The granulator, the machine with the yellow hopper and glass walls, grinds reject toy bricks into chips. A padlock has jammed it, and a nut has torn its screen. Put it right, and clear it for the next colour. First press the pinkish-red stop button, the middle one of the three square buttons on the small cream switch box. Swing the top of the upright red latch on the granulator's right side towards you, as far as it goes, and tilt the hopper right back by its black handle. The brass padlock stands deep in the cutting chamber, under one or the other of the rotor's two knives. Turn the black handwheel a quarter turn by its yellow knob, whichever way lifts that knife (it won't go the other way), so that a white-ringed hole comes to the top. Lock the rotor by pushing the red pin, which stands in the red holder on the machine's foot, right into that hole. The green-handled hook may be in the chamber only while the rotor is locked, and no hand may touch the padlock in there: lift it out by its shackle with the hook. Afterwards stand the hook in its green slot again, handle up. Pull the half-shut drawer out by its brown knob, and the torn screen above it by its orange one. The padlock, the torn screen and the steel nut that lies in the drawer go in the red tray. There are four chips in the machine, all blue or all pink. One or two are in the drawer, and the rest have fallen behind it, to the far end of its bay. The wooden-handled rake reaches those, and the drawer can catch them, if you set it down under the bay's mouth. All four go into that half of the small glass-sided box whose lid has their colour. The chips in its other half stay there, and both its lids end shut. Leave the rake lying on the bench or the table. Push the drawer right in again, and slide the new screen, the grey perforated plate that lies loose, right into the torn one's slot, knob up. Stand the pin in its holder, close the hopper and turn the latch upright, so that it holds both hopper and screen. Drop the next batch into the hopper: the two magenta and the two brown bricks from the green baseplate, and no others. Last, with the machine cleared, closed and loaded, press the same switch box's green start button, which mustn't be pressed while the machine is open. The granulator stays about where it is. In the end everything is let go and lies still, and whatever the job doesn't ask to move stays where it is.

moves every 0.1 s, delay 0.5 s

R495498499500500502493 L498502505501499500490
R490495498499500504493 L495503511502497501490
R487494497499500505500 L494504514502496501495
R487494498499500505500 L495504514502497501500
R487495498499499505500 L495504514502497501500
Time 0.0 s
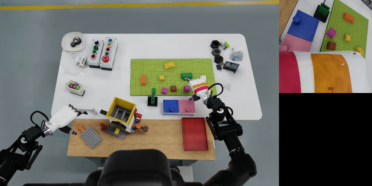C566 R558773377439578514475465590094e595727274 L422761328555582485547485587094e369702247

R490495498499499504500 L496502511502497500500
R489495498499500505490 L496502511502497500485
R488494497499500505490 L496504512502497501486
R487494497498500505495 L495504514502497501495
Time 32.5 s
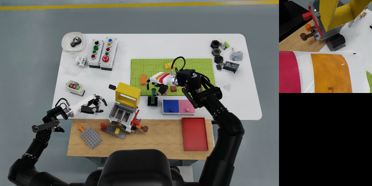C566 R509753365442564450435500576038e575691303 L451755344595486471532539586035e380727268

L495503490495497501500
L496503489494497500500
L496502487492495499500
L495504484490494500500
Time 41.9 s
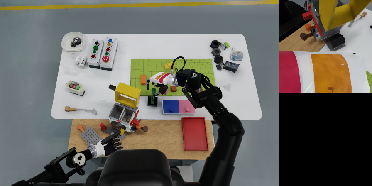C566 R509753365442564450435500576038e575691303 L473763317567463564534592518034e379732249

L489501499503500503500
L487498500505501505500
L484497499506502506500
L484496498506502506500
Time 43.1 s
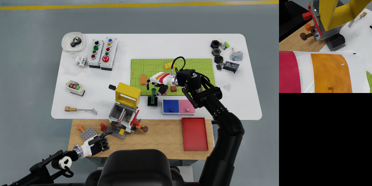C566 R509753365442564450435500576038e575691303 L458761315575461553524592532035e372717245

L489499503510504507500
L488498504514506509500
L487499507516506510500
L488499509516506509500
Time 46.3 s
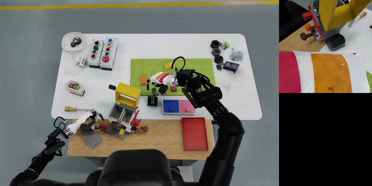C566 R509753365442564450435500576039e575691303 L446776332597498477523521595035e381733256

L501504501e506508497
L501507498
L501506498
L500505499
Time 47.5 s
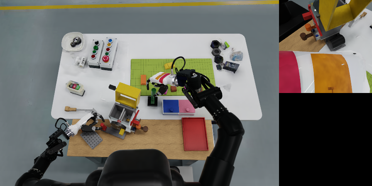C566 R509753365442564450435500576039e575691303 L446782332597498476523521595035e384738256

hold
hold
hold
hold
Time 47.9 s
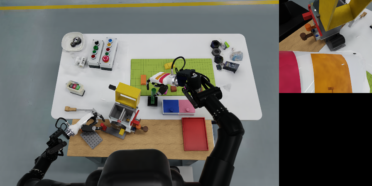C566 R509753365442564450435500576039e575691303 L446782332597498476524520595035e385739256

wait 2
L500501500501500501500
L500501499
L500500499500500500469
L500500499500500500469
L500500500500500500488
L500500500500500500495
L500500500500500500495
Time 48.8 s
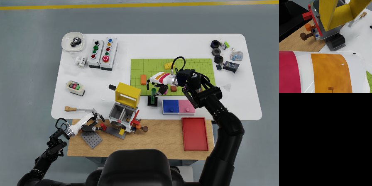C566 R509753365442564450435500576039e575691303 L446782332597499476523521595035e385739256

L500500500500500500495
hold
hold
hold
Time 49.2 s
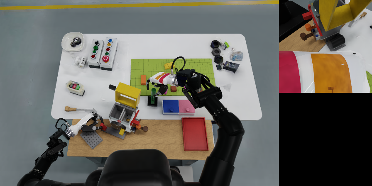C566 R509753365442564450435500576039e575691303 L446783331597499477523521595016e385739256

hold
L500494500
L500488500
L499485499
L499486499
L499488495502503504490
L499489492504505506490
L498489492505504507490
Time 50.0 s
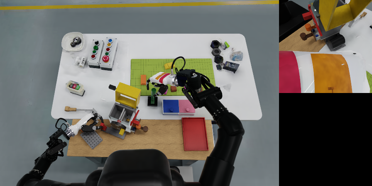C566 R509753365442564450435500576039e575691303 L446781332597499477523521595016e384738255

L498491490506505508490
L499493487507507510490e493490493
L498494488507507509490e494491494
L499495486506507508490
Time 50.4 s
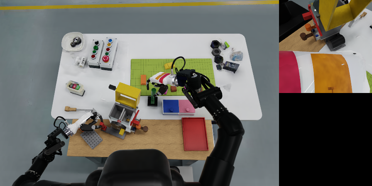C566 R509753365442564450435500576039e575691303 L446775330597502474525520595016e381735254

L499494486507508510490
L499494489506507509490
L499494490507507509490
L499494488508508510490
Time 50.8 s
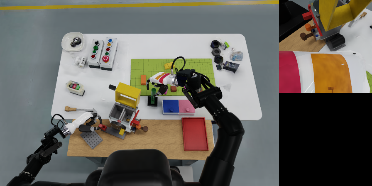C566 R509753365442564450435500576039e575691303 L446772327593516467531514594016e378730252

L499494490506507508490
L499495490506508508490
L500494488508510510490
L501493492506507508490
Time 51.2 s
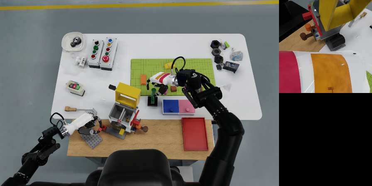C566 R509753365442564450435500576039e575691303 L446770322587530460539509592016e375725251

L501493492507508508490
L502493490509511510490
L504491490511513510490
L504491491511513510490
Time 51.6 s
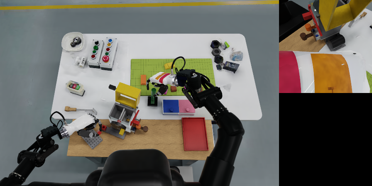C566 R509753365442564450435500576039e575691303 L446768317577545454548506587016e373720251

L505491491511514510490
L505492491511514509490
L506492493512514508490
L506493493512514508490
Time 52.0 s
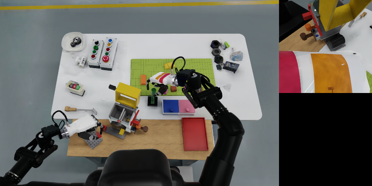C566 R509753365442564450435500576039e575691303 L446766313564559451559503580016e372715251

L507492494513514507490
L507493494513514506490e499490507
L507493495513514505490e499490508
L506491498514514505490
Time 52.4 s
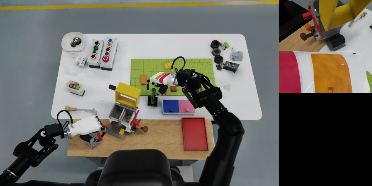C566 R509753365442564450435500576039e575691303 L448763309545574451573500568016e371712253

L507493497513515504490
L508494496513515504490
L509494497512515503490
L510495497512516503490e502493514
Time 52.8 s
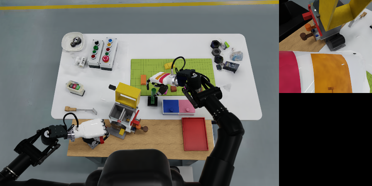C566 R509753365442564450435500576039e575691303 L451761306529586457585497552016e371710256

L510496498512516504490e502488517
L508491504514514505490
L505493504509509503490
L506496501507509502490e502488512
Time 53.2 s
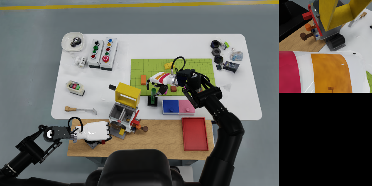C566 R509753365442564450435500576039e575691303 L453759305515594470594495533016e371708259

L505497501508511503490e503485515
L505492506510510503490
L505494506509509503490
L506498501506509503490
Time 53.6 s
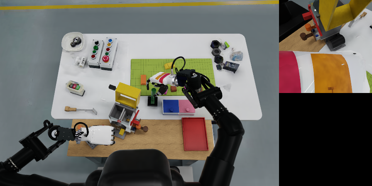C566 R509753365442564450435500576039e575691303 L456758303505598482599497513016e372706264

L506496502506508503490
L506496503507508503490
L505497503505506502490
L504497504502504501490
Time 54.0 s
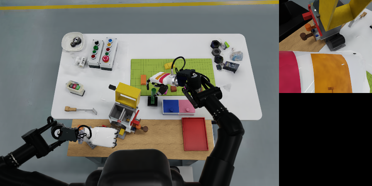C566 R509753365442564450435500576039e575691303 L458757303500600490600500500016e373702268

L503498504502502500490
L503498507503502500490
L502499505e504489508
L502500504501502501490e505487509
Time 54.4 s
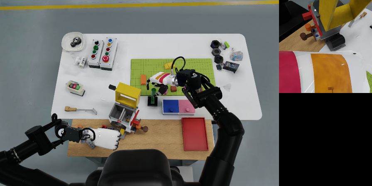C566 R509753365442564450435500576039e575691303 L460757303495600498599505489016e375699273

L504494510504502501490
L503497507503502501490
L501499503
Le501494502
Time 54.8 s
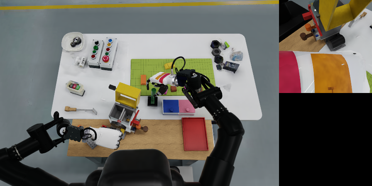C566 R509753365442564450435500576039e575691303 L461757304494600499599506486016e376698275

Le501494502
L501497503
hold
hold
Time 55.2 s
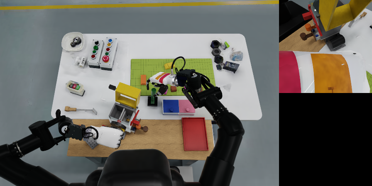C566 R509753365442564450435500576039e575691303 L462757306493600502598507484016e377695277

hold
R503502504 L500501502
R505504507 L501500505
R506505508 L502500505
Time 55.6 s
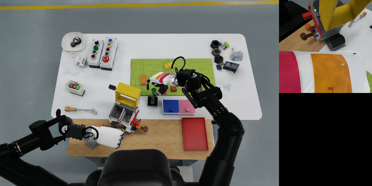C566 R509753365442564450435500576039e575691303 L462756306493600503598507484016e377694278

R505505507500499499500 L503500504e504489506
R504504505 L502500503e504486505
R502506503 L503495508503500499490
R502507501 L502497506
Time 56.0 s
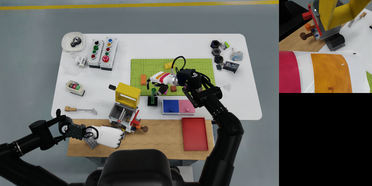C566 R510754366442564450435500576039e575691304 L462757307493600502598507484016e378693278

R502508501 L502499505
R501507501 L502500504e506489506
R501506501 L502500503e506486506
R501504501 L502495506
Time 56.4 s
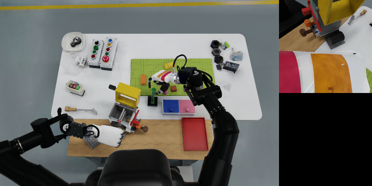C566 R512755368443565450434500575039e572693305 L463757308493600502598507484016e379691280

R501502501500500500468 L502497505
R500501500500500500468 L502498506
R500501500500500500486 L503498506e507490506
R500501500500500500492 L503498506e507487506
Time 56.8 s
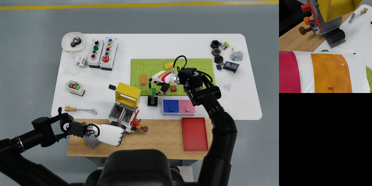C566 R512758368443565450434500575039e571694305 L463758309493600501599507484016e380689281

R500501500500500500492 L503496507
R500500500500500500492e503506499 L503497506
Re503506499 L502498505
L502498505e507490505
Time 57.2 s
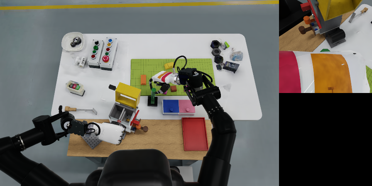C566 R512758369443565450434500575022e571695305 L463757310493600502599507484016e381687283

L503498505e508488506
L503497507
L503498507
L502499505
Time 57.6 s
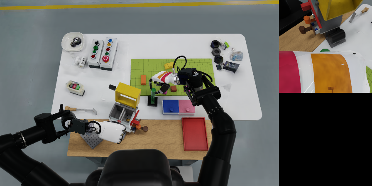C566 R512758369443565450434500575022e571696305 L464757312493600502598507484016e383684284

L502499503
L501499502e504494502
L501499502e503494502
L501498502
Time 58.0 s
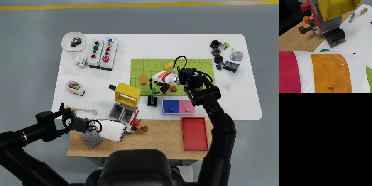C566 R512758369443565450434500575022e571696305 L465757313493600502598507484016e385681286

L501498502
L501499502
L501499502
L501499502
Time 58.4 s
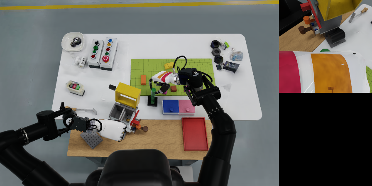C566 R512758369443565450434500575022e571696305 L465757314494600502599507484016e386681287

L500499502
L500499502
L501499502
L501499502
L500499502
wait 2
R500494500 L500499501500500500526
R500488500 L500499501500500500526
R499484501 L500499501501500500518
R499482502 L500502496499501500505
R499488501 L500502496e504493502
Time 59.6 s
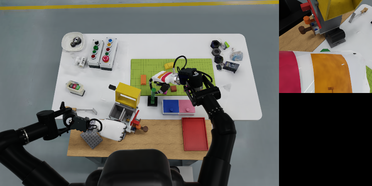C566 R512758369443565450434500575022e571696305 L465757314493600502598507484016e386680287

R498487501 L498496498e503490499
R498485501 L499486504502500500500
R498482502 L496486503
R498482501 L496486502500498500500
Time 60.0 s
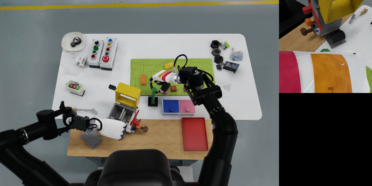C566 R513755368443565449434501575022e572694305 L465756315494600504599506484032e386680287

R498482501 L496486502
R498483498 L496489504500497499500
R497483496 L495493507501495499500
R497484494 L494495508501493499500e499492493
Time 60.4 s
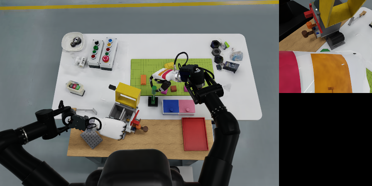C566 R513751368443565449434501575022e573692304 L465754315494600503599507484032e387677286

R496483494e509497496 L495494507500494498500e499492493
R496483494500501501490e509498496 L496492507501495498500
R496484494 L494494507501494499500
R498486494 L494495507500494499500
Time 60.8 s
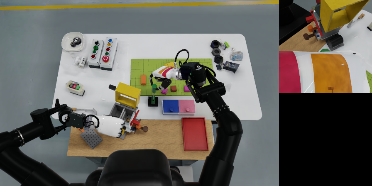C566 R512745368443565449434501575022e574689304 L464749316494600503599506488032e386675283

R497485493 L495496506500494499500
R496484493 L494498506500494499500
R496484492 L494498506500494499500
R496484493 L494499506500494499500e501494496
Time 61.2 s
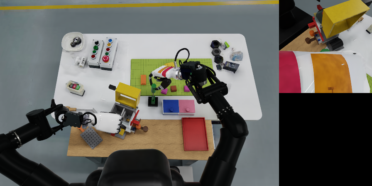C566 R511739365443565450435501576022e577687302 L462746319496600504600504496032e385674281

R497485493501501501490 L495499506500495499500e501493496
R496485492 L497495507501496499500
R497485492 L495497507500495499500
R497487494 L495499506500495499500
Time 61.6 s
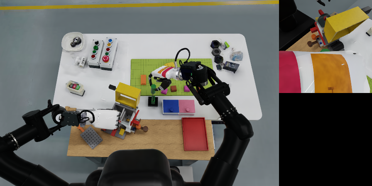C566 R511735362442564450435502576022e580685300 L460744322497600504600503504032e383673279

R496487494 L494500505500495500500
R494487492500501500490 L493501506500494500500
R494486491 L493501506500494500500
R494486491e501487496 L494501506500494500500
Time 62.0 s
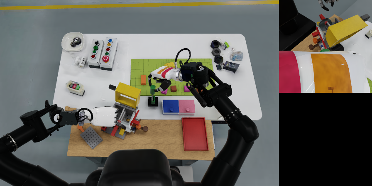C566 R510730359442564450436501577022e583682298 L458743325498600504599502510032e383672277

R494486492e501486495 L494501506500494500500
R494486493 L494501506500494500500
R494486492500501501490 L493501506499495500500
R495489493 L495502504499496500500
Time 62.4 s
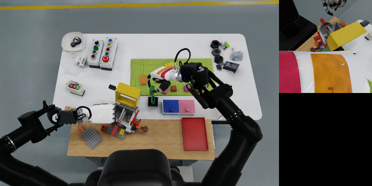C566 R508726356441564451437502577022e584680297 L456743328497600505598502517033e382672276

R494490493 L493504505500495501500
R492490491 L493505506500495501500
R490489490 L493505506500495501500e503495501
R491489491501501501490 L492505507500494502500e503496501
